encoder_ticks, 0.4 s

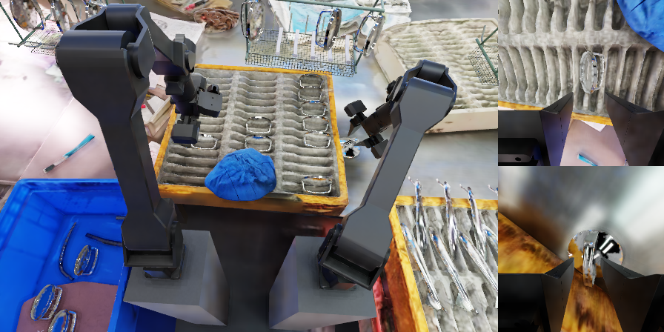R joints -26 156 107 -39 -19 31, 454 -315 45, 17 27 -95, -81 -51 -30, 32. L joints 2 113 64 -29 1 93, 378 174 175, 21 -1 -98, -98 1 -21, 38. Camera -118 -1 737, 54 3 -84, 6 -100 1
1757,3820,3268,1604,1833,2403,32,2073,3334,2773,1721,2060,3109,38

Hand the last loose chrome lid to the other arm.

1758,3830,3272,1613,1833,2413,26,2073,3334,2773,1721,2060,3109,38
